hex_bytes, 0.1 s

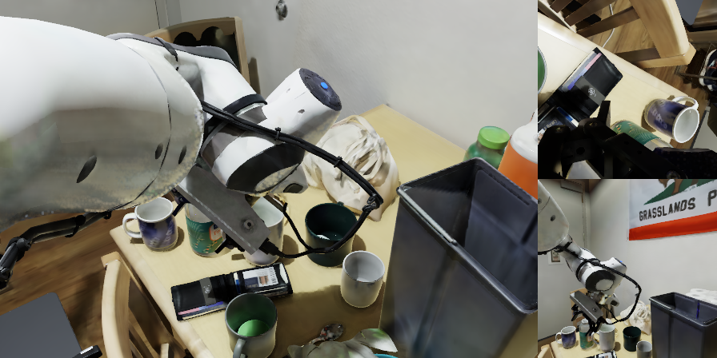R -117 577 544, -53 84 11, -75 -52 41, 84. Camera 782, 0 65 76, 100 0 0

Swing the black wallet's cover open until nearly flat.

done
